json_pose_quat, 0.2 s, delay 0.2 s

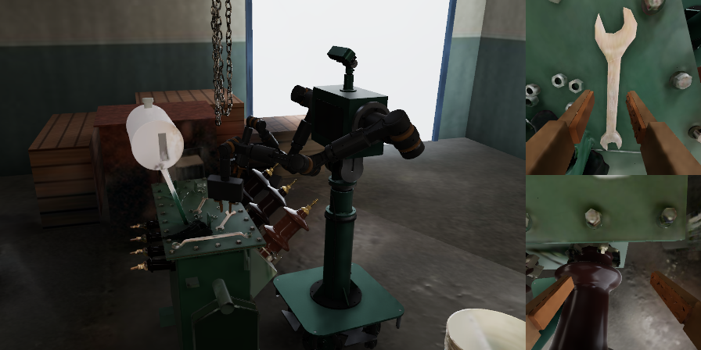R 359 -436 43, 28 -1 -96, -4 -100 0, 72. L 533 -17 47, -4 -18 -98, -85 53 -6, 28. Camera 986 1678 838, -32 -88 -34, -94 34 0
{"right": {"position": [0.359, -0.436, 0.043], "rotation": [0.003, 0.990, -0.018, 0.142], "gripper": 0.072}, "left": {"position": [0.533, -0.017, 0.047], "rotation": [0.061, 0.480, -0.872, 0.069], "gripper": 0.028}}

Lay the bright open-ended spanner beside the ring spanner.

{"right": {"position": [0.359, -0.438, 0.044]}, "left": {"position": [0.532, -0.018, 0.034], "rotation": [0.057, 0.476, -0.875, 0.074]}}
